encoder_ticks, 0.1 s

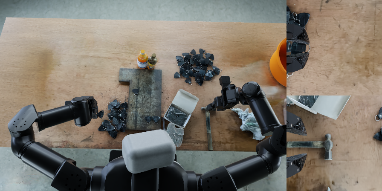R joints -85 -68 89 -80 -139 76 -48, 398 -408 130, -1 0 -100, 2 -100 0, 43. L joints -96 67 -122 -122 -155 -53 41, 358 315 44, 0 -1 -100, 100 6 0, 21. Camera 61 13 1271, 34 1 -94, 5 -100 1
1077,1272,3064,1134,470,2908,1499,43,956,2810,665,663,289,1445,2520,21

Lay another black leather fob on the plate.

1077,1272,3064,1134,470,2908,1499,44,942,2814,668,644,290,1426,2527,14
